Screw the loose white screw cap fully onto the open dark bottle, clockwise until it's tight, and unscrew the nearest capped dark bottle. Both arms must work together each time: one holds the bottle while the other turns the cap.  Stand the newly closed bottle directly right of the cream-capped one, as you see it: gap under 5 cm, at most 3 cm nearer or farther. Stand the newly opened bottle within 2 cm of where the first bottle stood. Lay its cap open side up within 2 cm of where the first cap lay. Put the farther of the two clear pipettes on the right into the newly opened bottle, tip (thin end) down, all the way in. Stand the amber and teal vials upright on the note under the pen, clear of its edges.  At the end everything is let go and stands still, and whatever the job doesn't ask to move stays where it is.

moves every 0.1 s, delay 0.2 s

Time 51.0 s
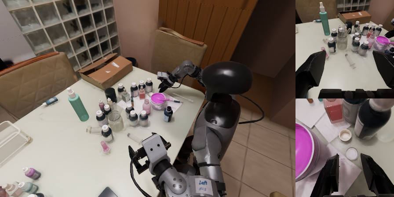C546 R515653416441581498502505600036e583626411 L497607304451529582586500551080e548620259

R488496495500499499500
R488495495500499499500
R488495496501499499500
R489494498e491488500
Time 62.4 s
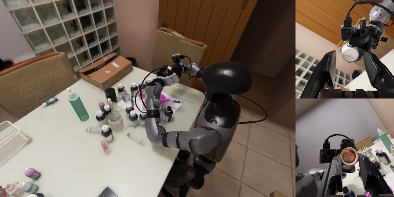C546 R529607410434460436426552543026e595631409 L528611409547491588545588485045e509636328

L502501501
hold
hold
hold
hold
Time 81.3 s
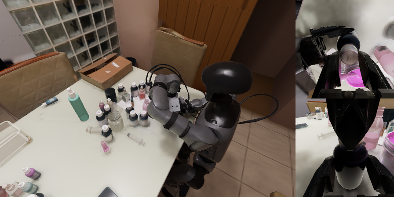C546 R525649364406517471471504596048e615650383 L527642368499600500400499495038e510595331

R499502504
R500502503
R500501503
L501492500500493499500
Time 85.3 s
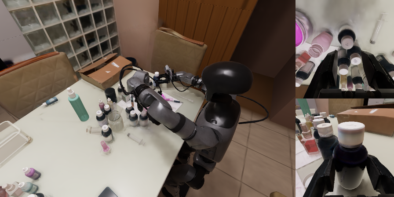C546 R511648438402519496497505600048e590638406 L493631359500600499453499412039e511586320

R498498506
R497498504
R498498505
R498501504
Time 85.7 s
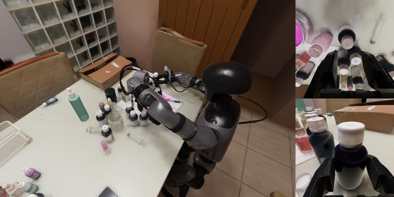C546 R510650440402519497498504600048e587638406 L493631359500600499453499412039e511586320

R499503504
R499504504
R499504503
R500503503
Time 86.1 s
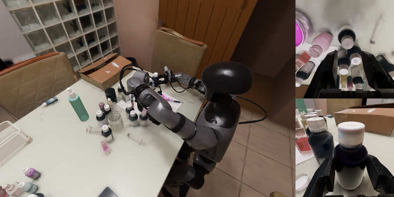C546 R510650440401516496497503600048e585638406 L493631359500600499453499412039e511586320

R501504503
R501504502
R501504502
R500503502
R501503502
R501503502
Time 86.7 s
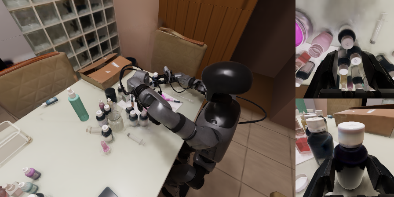C546 R509650440401516497497503600048e584638406 L493631359500600499453499412039e511586320

R501503502
R501503502
R501503501
R501502500
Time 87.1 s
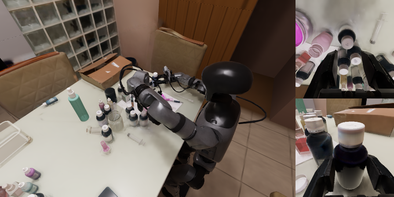C546 R509650440401516497497503600048e584638406 L493631359500600499453499412039e511586320

R501502500
R501502500
R501502500
R501502500
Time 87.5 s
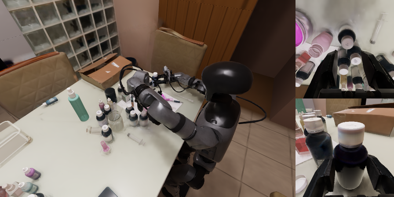C546 R509650441401516497498503600048e584638406 L493631359500600499453499412039e511586320

R501502500500500499517 L500508500500496500500
R501502500500500499517 L500515501500493500500
R501502500500500500515 L499519500500491501500
R496486500502499505500 L497512499500494502500
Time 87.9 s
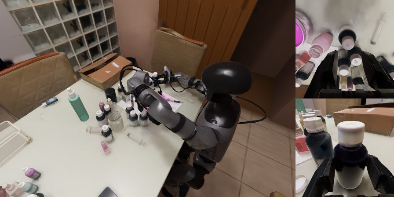C546 R511655441402522497499506600062e584638406 L494633359501600499456499410039e511586320

R495484500502499505500 L497510499500497502500
R496488500501499504500 L498509499
R498491500501500503500 L499509499
R499494501 L499509498e495506496
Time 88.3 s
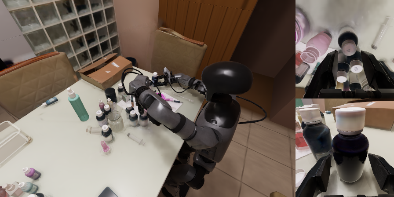C546 R510653440402519497498505600063e585638406 L494637359500600499461499408039e510586319

R500498500 L498509498e494507496
R502502502 L499507500
R502502501 L499505501
R501502501 L499503501
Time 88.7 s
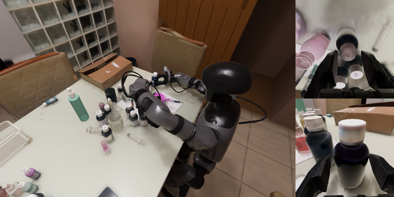C546 R509651440402517497498504600063e584638406 L493641358500600498462499408039e509588319

hold
hold
hold
R515499499 L500500501501500500461
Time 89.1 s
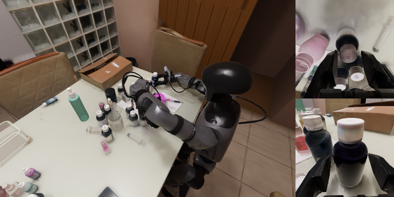C546 R510651441402517497498504600063e586638406 L493642358500600498461498408039e509588319

R530497498 L500500501500500500461
R532492497 L501500501500500500474
R525485488501497502500 L504493501500503500474
R524484481501495501500 L507486501500506500474
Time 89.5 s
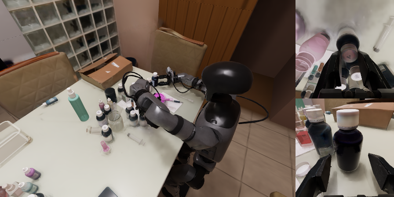C546 R518652441402520498499504600063e593639405 L493642359500600499461499408027e509588319

R522484472501494500500 L515484503500514500490
R517483466502494501500 L521486505501520499490
R509486475501496502500 L516492504501515500490
R507487474502496502500 L516494503501515500490
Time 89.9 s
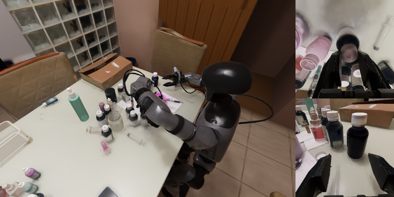C546 R527649432403521493493503600063e605637404 L497638359500600499451499413027e510587319

R508489471501496502500 L516495503500516501490
R509492471502496501500 L516496503500516500490
R507491468501496502500 L516497504500516500490
R506492466502496502500 L516497504501516500490
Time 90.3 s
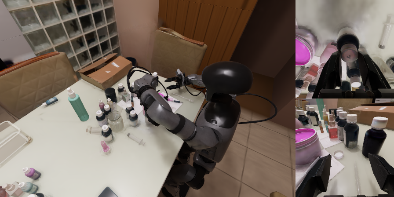C546 R530647422403521487488503599063e613635401 L502637360500600498436499423027e511586319

R507494464501496502500 L517498505501516501490
R506494463502496502500e516502486 L517498505501516501490
R507495462502497502500 L517498505501517501490
R507498462502497502500 L517498504500517500490
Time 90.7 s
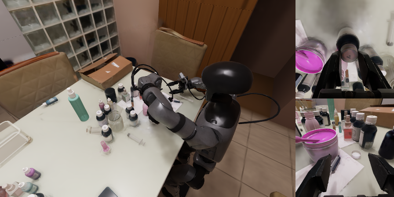C546 R532645409404520482483503598063e619634397 L507637362500600499424499435027e511586321

R507500461502497501500 L517498504500517500490
R507501461501497502500 L518499505500517500490
R507502460501497501500 L517499505501516500490
R506504460500497501500 L518501504500516500490
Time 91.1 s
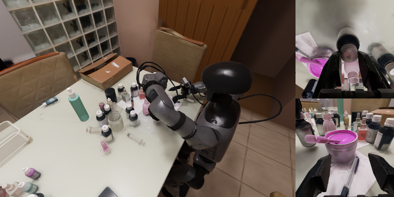C546 R535645396404518479479502598063e623635392 L513636364499600499413499451027e512585323

R506506458500497501500 L519502504500516500490
R506507459500497501500 L518503504500516500490
R505508461500497500500 L516503504500515500490
R504507466 L514503503500514500490
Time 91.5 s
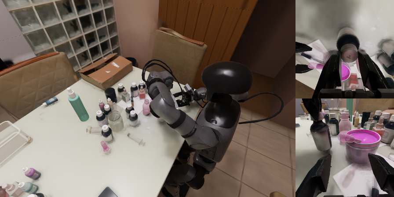C546 R536646383405517476476503597063e626636387 L519637366499600500405499468027e513585326

R503508470499498500500 L513503503500512500490
R503508475 L510503502500509500490e497507505
R503507479 L508503502500507500490e497507504
R503505483 L506501501501506500490
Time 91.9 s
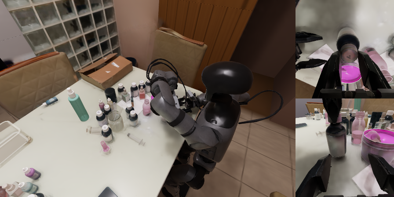C546 R537648373405516473473502596063e627638383 L523638367499600500402499482027e514587328

R503504488 L506502502501505500490
R503503493 L505505501500504500490
R503503495e501496503 L505507501500504500490
R502502496e501496504 L505507501500504500490
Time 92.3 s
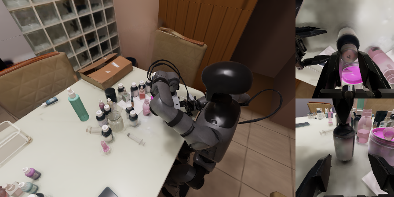C546 R537649370405516473473502596063e627638382 L525640367499600500401499488027e513589329

R502501496 L505507501500504500490
R501500497 L505505501500503500490
R502501497 L504503501
R501500497 L502502500
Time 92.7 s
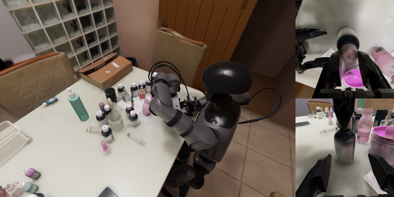C546 R537649369405517473473502596063e627638383 L526642368499600500400499492027e512590330

L502502500
L502502500
L502502500
L502502499
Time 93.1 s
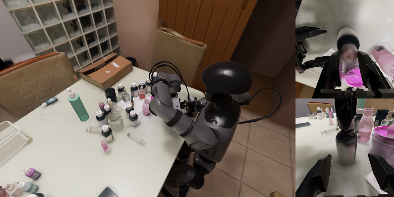C546 R537649369405516473473503596063e628638383 L526642368498600500400498492027e512590331

L502502499
L501501499
L501501499
L501501499
L501502499
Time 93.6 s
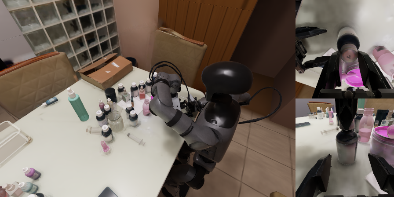C546 R537649369405516473473503596063e627639383 L527642368498600500400498493027e512590331

L501501499
hold
R492502498
R484503495 L500500500
R486504495
R488506495
R488505496
R489503497
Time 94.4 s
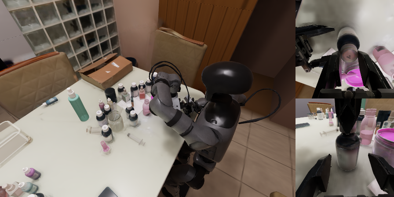C546 R533650367405516473473503596063e623642384 L526642368499600500400499493027e513590331

R491504497
R491503498e490505507
R490502498e488505508
R495503498
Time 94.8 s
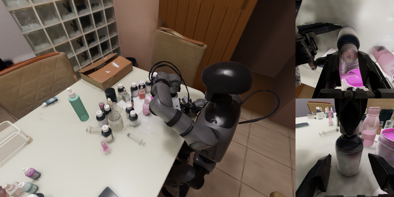C546 R529650366405516473473502596063e620645385 L526642368499600500400499492027e513590331

R495502498498500498500
R494501498
R492500498
R493500498
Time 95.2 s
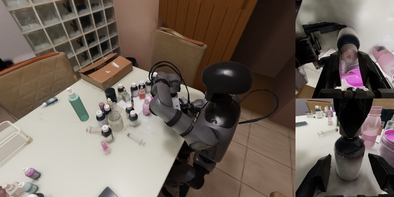C546 R527651366405517473473501596063e618646386 L527642368499600500400499492027e513590331

R495500499
R498501499
hold
hold
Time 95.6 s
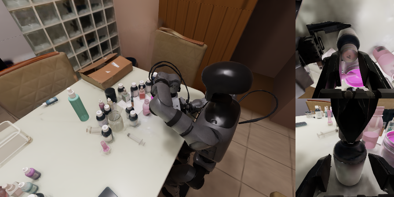C546 R526651365405518473473502596063e615648387 L527642368499600500400499492027e513590331

hold
R499499499498500500460
R499499499498500500460
R499500499499500500460 L500500500500486500490
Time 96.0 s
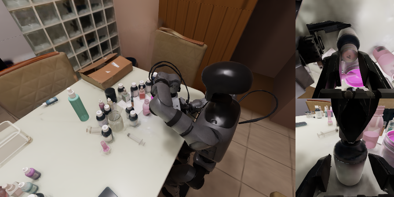C546 R525651365405518473473503596050e615648387 L527642368499600500400499492027e513590330

R500499499499499500460 L500500500500472500490
R500500499500499500460 L500500499500462499490
R500500500500500500460 L500499499500459499490
L500499499500459499490
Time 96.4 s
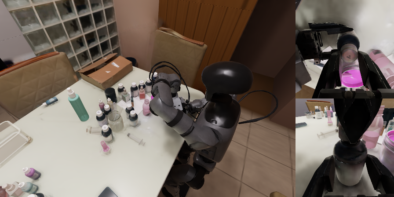C546 R525650365405518473473503596048e615648387 L526642368499600500405498468027e513587328

L500499500500459500490e499495488
Re499497506 L500499500501458500490e499496490
Re499496506 L500498500501459500490
L500498500501459500490
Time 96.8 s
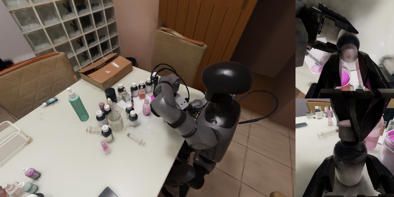C546 R525651365405518473473503596048e615648387 L526642367499600499432499427027e514584325

L499498500501459500490
L499497500501458500490
L499497499500459500490e505495501
L500498499500459500490e504497503
